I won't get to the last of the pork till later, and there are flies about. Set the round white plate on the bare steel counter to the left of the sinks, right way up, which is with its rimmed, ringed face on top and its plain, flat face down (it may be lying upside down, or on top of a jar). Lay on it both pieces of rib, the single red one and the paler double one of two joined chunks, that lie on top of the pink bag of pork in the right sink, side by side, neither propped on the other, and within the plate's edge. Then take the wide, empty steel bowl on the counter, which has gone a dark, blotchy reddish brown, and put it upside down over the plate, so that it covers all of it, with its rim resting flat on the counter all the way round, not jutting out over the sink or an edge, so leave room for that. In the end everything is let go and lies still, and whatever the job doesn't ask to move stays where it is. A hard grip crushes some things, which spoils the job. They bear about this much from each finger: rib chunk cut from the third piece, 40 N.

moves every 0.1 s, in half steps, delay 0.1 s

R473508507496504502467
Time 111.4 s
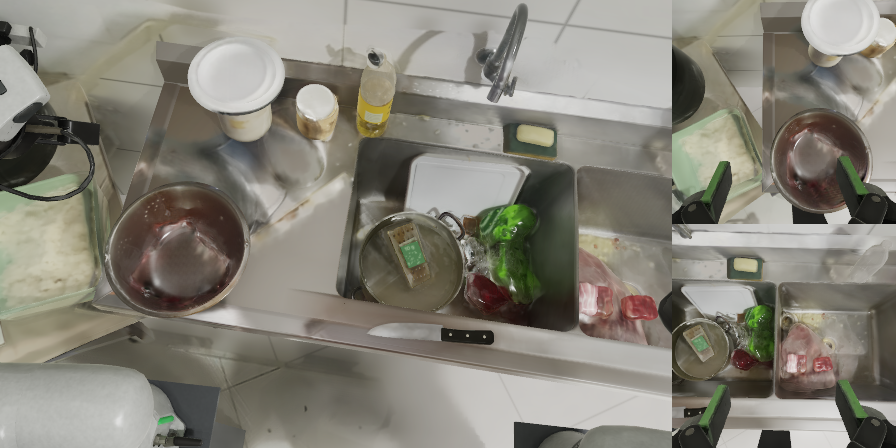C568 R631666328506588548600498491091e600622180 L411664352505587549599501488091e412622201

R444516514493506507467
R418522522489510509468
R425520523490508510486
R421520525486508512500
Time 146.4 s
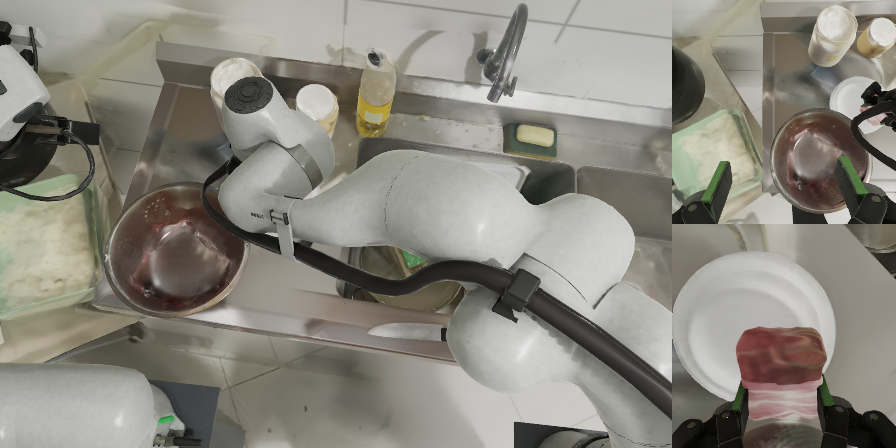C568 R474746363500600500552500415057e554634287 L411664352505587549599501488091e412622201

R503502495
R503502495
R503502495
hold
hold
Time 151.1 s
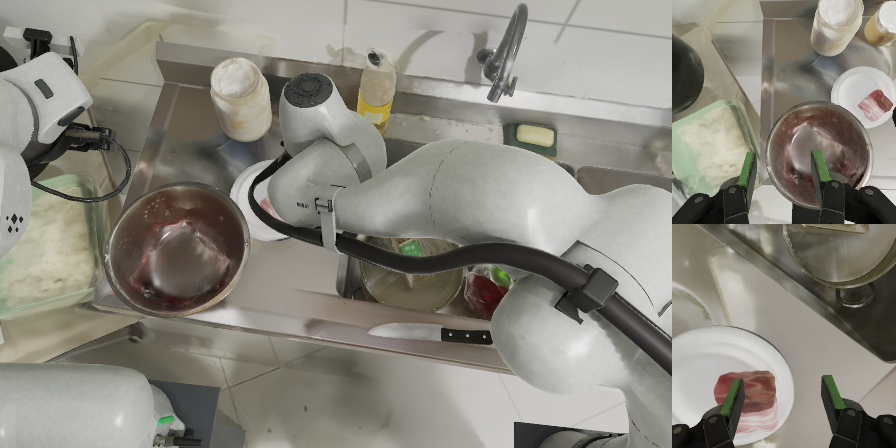C568 R496746362501600497549497413070e564622285 L417670351498590544599507491052e415619203

R600502470502506504500 L568574494477490508500
R586500473502506504500 L561562494481492506500
R590500471 L562564493481492506500
R591500469503504502500 L566566490481490506500
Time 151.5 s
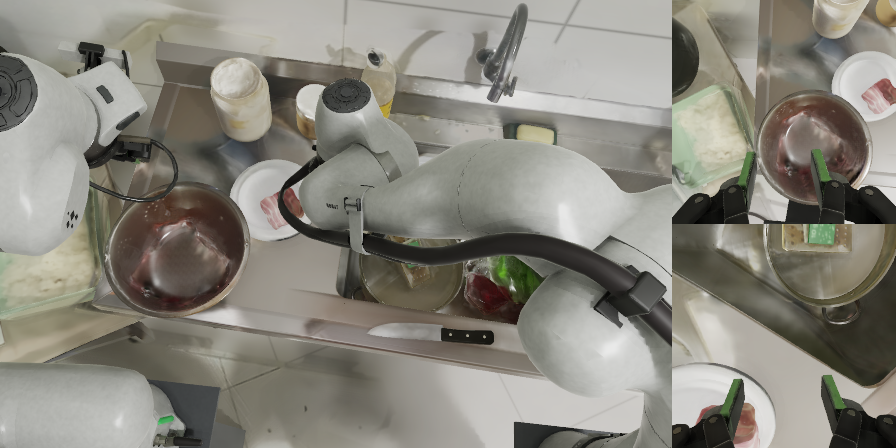C568 R508747360500600496546496411070e569617284 L425679351490593536599513494052e417614209

R598502469503506502500 L571570489481490506500
R584500472503506502500 L563560491482492504500
R587498471502506504500 L565560492482492504500
R588498469502504504500 L566560493482490504500
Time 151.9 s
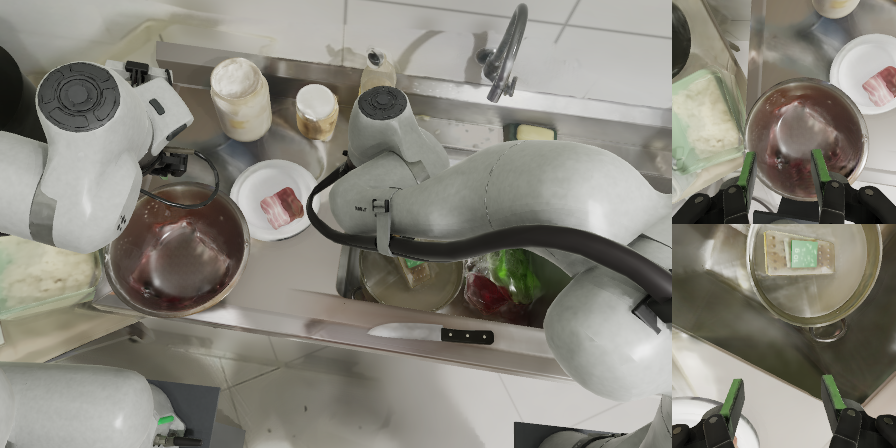C568 R521749358500600496544496410070e574613282 L433689349484595528598518497052e420610214

R597500471503504502500 L573566493483490507500
R583498473503504502500 L565556495485492504500
R583498470505506503500 L566558493485492504500
R585498470505506503500 L568560494485490504500
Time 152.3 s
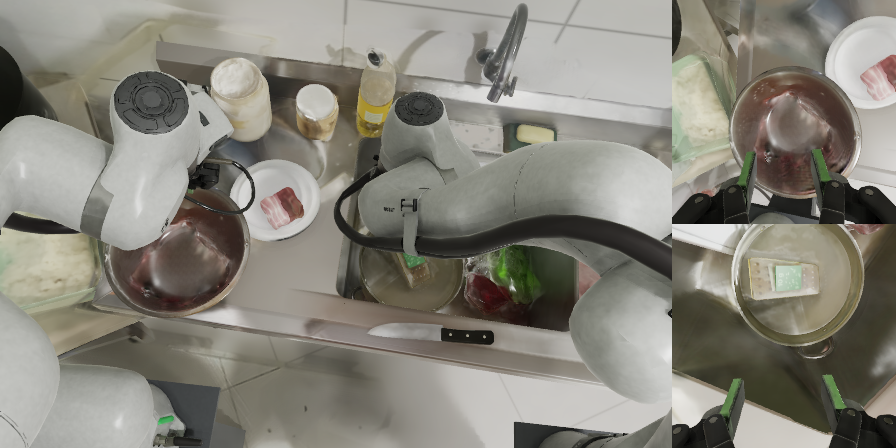C568 R533750357499600495541496409070e578610280 L441697347478595522597523499052e422605222

R595500467505506503500 L572566492484488506500
R581498469505504503500 L562558495485490504500
R584496469505504503500 L560560496484490506500
R584496469505504503500 L557562496484490506500
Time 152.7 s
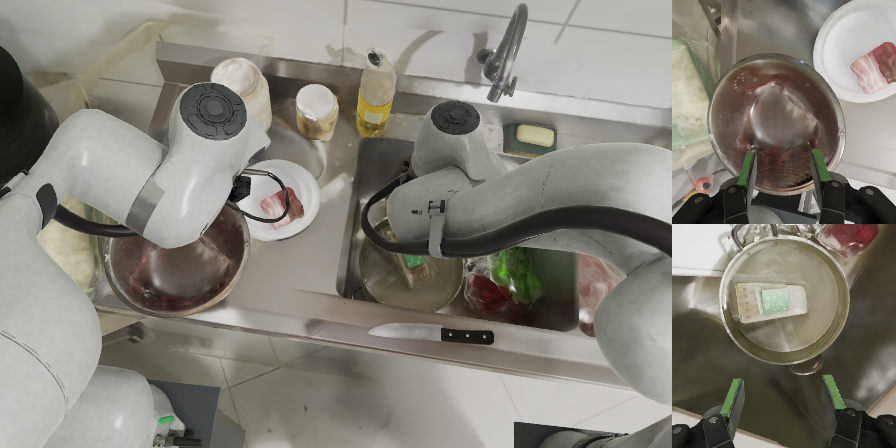C568 R546752355499600496539497408070e583607279 L450706345473595515596527501052e425601231

R592496467505506503500 L560568496484490508500
R578496470505506503500 L550556499487490508500
R581496469505506503500 L550558499487492508500
R582496468505506503500 L551560497486492510500
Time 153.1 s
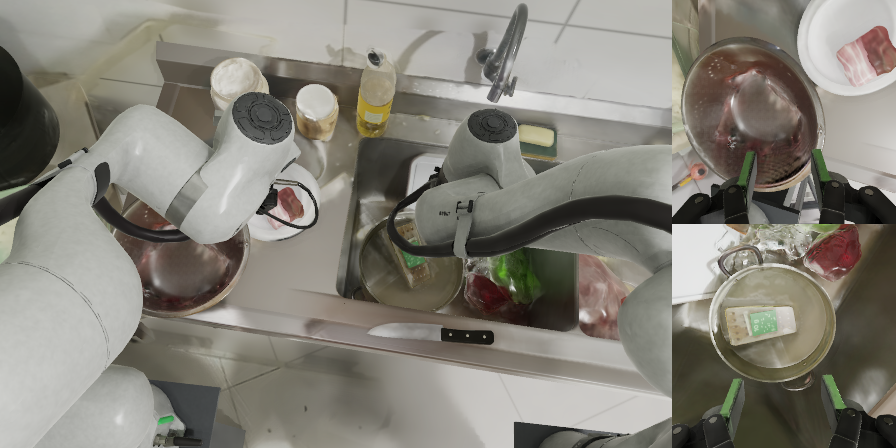C568 R558753352498600496536497407070e587605277 L458714343470595508595530503052e429598242

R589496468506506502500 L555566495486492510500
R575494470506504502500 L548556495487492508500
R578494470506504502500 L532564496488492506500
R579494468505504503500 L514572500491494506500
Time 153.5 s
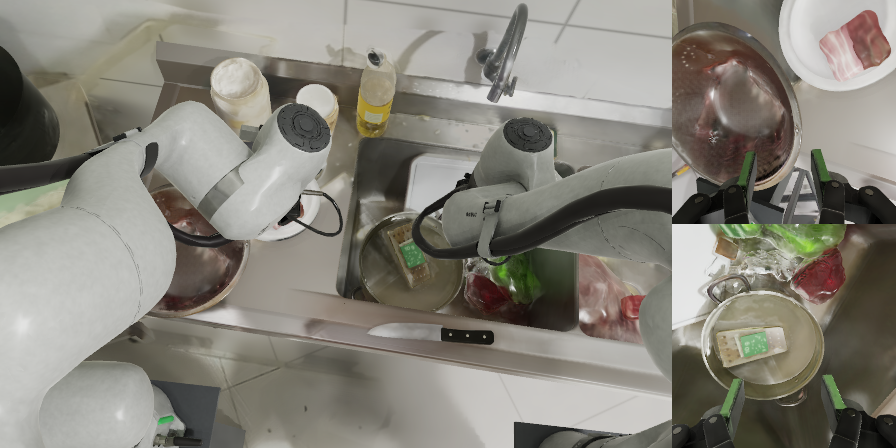C568 R571754350498600497533498406070e591604276 L466723341467594503594533505052e431596256

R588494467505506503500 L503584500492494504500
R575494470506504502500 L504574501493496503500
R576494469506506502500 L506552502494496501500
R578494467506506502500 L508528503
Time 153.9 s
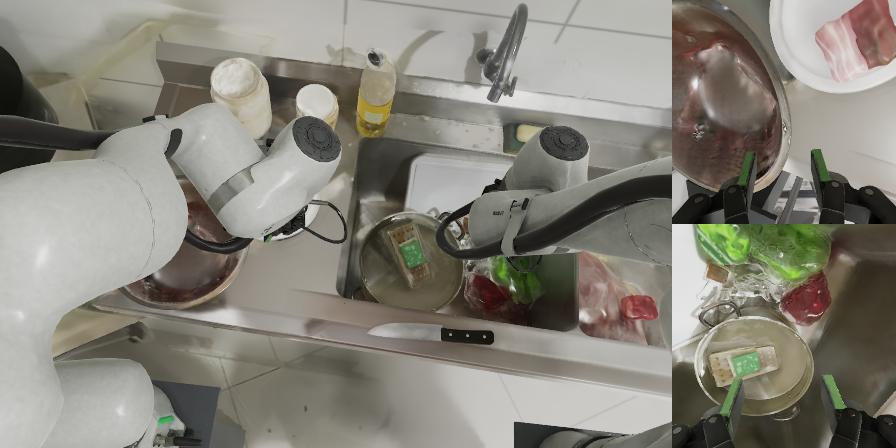C568 R583755348498600497530498405070e595603275 L466733340464593499593536505052e430596268

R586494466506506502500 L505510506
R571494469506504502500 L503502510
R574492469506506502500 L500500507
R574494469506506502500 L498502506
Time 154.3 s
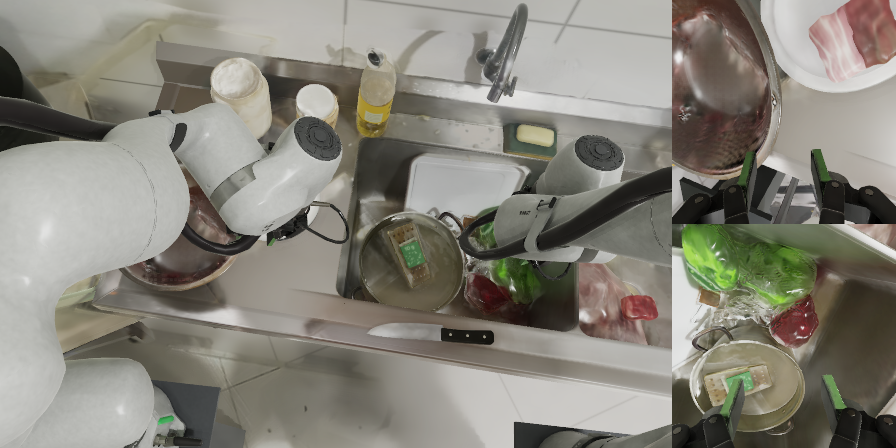C568 R595756345498600498527498404070e599602275 L467735340465594497593535506052e430596273

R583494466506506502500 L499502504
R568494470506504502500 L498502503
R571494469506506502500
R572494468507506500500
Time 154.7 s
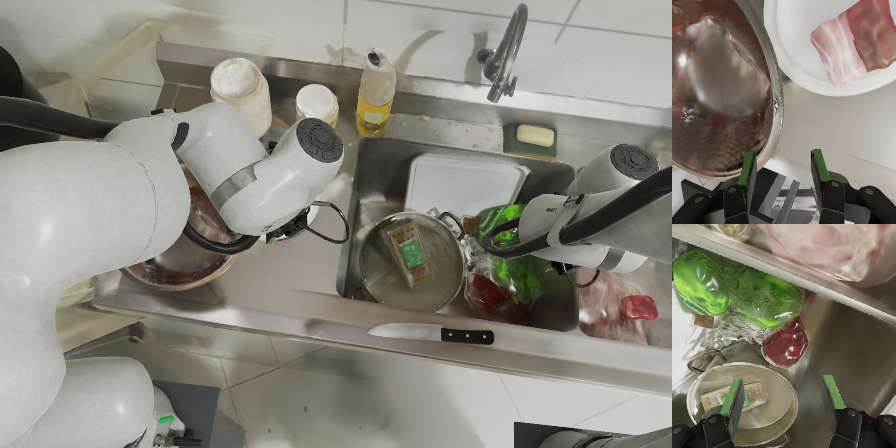C568 R608758342497600498524499403070e602601275 L467735340464593498593536506052e430596273

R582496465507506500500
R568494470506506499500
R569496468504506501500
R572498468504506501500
